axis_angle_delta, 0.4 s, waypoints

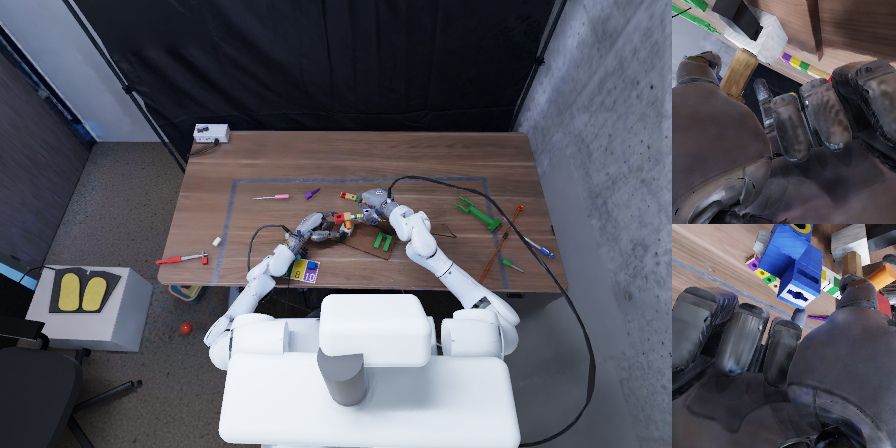R 531 -27 140, 6 24 -97, -100 2 -6, 45, tips -56 -138 240, -52 -192 240, -25 -147 137, -3 -149 133, 15 -155 126. L 517 48 68, 5 -86 -51, 100 6 -1, 38, tips -75 143 228, -74 190 228, -35 153 129, -16 156 127, 5 164 120. Camera -160 41 1321, 48 2 -88, -1 -100 -2

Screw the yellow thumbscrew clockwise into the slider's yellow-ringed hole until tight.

right position: 1.5 -1.7 5.4; rotation: -0.51 -0.72 -0.48 9.3; gripper: 5.4; thumb: -0.1 0.3 0.0; index: -0.1 -0.4 0.0
left position: 0.4 4.7 1.8; rotation: 0.54 -0.57 -0.61 9.5; gripper: 4.5; thumb: -0.1 -0.2 0.0; index: -0.1 0.2 0.0; ring: 0.0 0.0 0.0
